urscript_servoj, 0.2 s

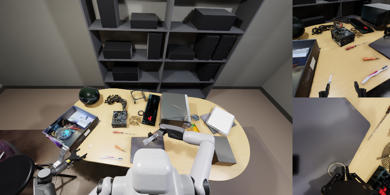R joints 79 37 -106 -97 10 20 40, 421 -21 43, 19 36 -91, 79 49 36, 2. L joints 63 47 -59 -90 -40 3 -65, 268 527 148, 72 -41 -56, -51 -86 -2, 70. Camera -67 59 1172, 67 -5 -74, -3 -100 3
servoj([1.3811, 0.6420, -1.8535, -1.6979, 0.1762, 0.3545, 0.7030]) # right
rq_move(249) # right
servoj([1.0974, 0.8155, -1.0221, -1.5773, -0.7026, 0.0500, -1.1350]) # left
rq_move(0) # left

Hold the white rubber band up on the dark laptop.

servoj([1.3718, 0.7222, -1.8817, -1.7548, 0.0877, 0.2068, 0.6305]) # right
rq_move(255) # right
